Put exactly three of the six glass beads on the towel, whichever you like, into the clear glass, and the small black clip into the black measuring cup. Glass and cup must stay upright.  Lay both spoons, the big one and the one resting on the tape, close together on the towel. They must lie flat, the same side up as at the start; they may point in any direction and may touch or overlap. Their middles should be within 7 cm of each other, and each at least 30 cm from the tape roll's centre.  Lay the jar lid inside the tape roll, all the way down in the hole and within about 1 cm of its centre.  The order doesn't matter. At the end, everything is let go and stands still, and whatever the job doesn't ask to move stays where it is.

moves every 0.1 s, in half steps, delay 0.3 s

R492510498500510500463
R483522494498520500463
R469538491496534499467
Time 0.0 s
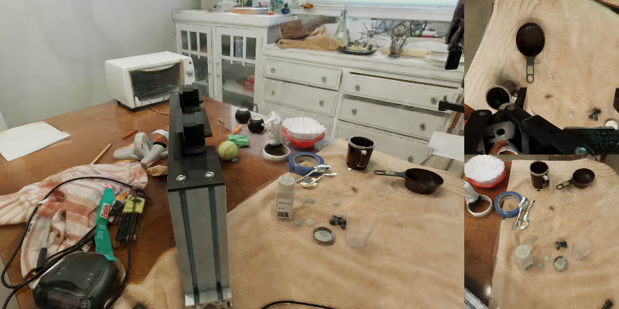C531 R612543388514599509473513404088e684470294

R455552488496544499477
R447560489497552497488
R445562490495556497500
R446562492494558499500
R448562495494558499500
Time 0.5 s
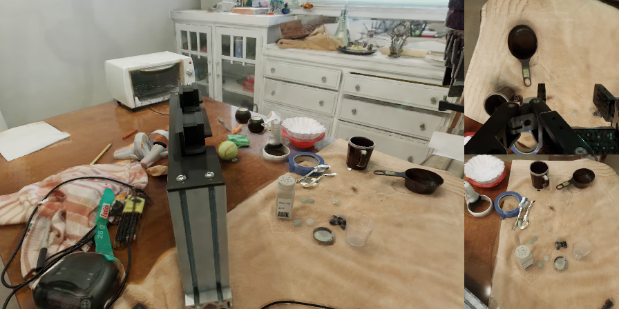C531 R608547386515599505459511410053e680468296

R448558495496558499500
R446556494496558499500
R444554494496558499500
R444554496496558501500
R444554496496558501500
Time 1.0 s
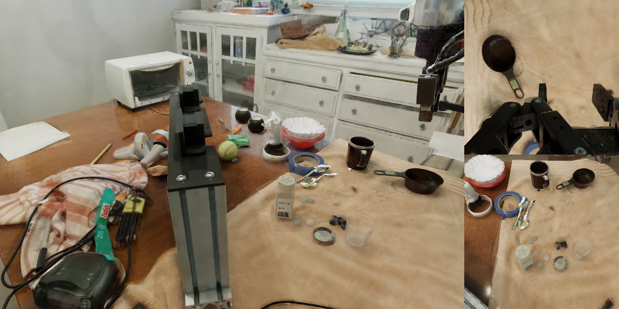C531 R599560383517599496431509428052e669464303

R445554498496558501500
R444554496494558501500
R444554496494558501500
R444554496495560503500
R443556498495560503500
